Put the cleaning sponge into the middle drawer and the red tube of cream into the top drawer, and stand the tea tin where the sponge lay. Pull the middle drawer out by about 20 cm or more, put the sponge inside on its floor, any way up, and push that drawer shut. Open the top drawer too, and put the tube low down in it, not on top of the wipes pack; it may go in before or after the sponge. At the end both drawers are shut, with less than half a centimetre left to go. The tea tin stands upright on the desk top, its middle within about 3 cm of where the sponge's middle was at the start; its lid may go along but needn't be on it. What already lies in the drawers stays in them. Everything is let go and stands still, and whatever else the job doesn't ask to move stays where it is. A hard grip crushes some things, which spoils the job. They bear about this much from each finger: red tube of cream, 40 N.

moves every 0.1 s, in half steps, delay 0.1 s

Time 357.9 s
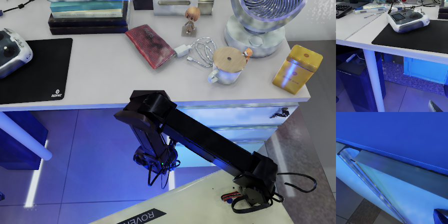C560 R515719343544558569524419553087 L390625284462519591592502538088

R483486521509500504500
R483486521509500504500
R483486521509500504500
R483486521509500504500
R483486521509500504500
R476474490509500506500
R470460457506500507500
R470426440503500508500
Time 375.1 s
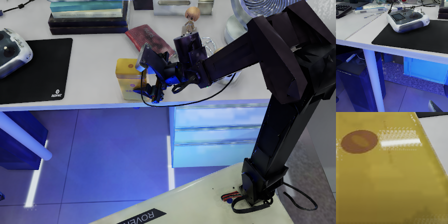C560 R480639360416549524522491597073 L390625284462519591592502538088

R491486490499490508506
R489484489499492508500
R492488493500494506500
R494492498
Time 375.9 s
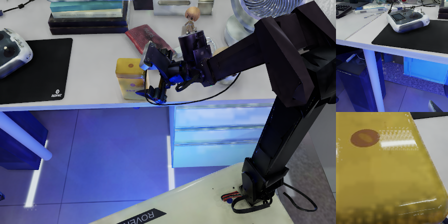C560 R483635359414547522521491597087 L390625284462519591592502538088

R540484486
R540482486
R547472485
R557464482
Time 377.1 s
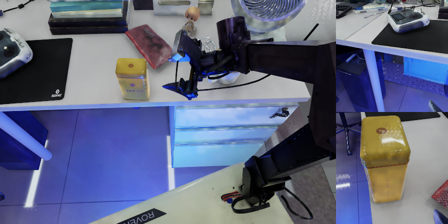C560 R501624355415547522521492598087 L390625284462519591592502538088

hold
hold
hold
hold
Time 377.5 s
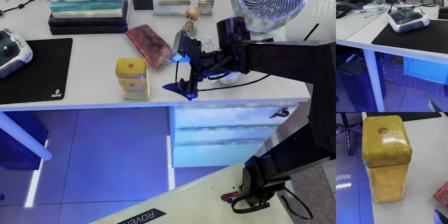C560 R501624354414547521520492598087 L390625284462519591592502538088

hold
hold
hold
hold
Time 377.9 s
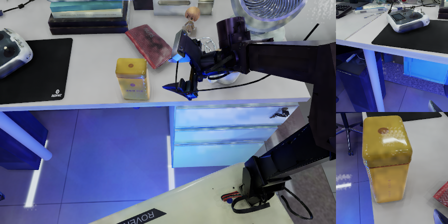C560 R501624354414547521520492598087 L390625284462519591592502538088

hold
hold
hold
hold
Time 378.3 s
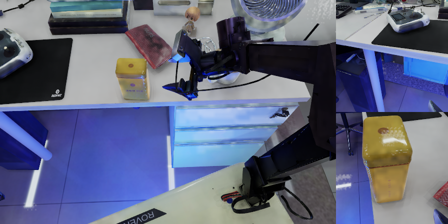C560 R501624354414547521520492598087 L390625284462519591592502538088

hold
hold
hold
hold
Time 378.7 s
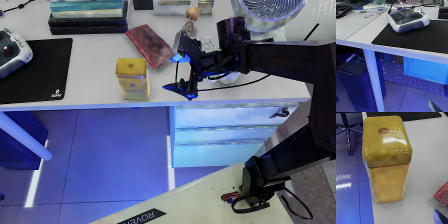C560 R501624354414547521520492598087 L390625284462519591592502538088

done
